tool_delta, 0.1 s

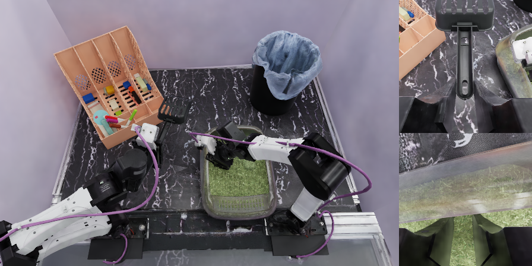R 45 926 419, -57 81 14, 24 0 97, 26. L -150 732 398, 29 27 92, 95 2 -30, 21. Camera 952, -2 86 51, 100 2 0

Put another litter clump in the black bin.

R502500496500500500474 L500500500500500500479
